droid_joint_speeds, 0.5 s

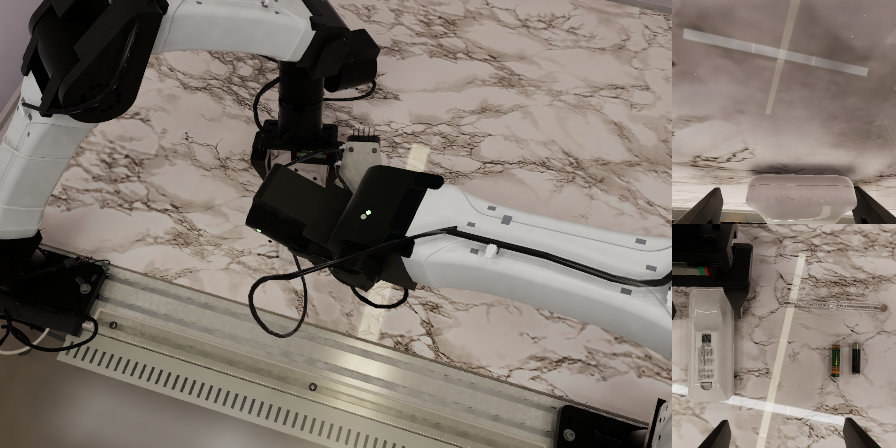R joints 81 113 90 -58 29 64, 151 -12 117, 50 6 -86, 22 -97 6, 69. L joints -44 135 102 -75 22 -53, 229 98 16, -46 -8 -89, 23 -97 -3, 79. Camera -101 -39 701, 39 9 -92, 28 -96 2

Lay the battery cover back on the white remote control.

[0.00, 0.01, 0.01, 0.00, 0.00, 0.00, 0.26, 0.05, 0.01, 0.36, -0.37, -0.03, 0.05, 0.15]
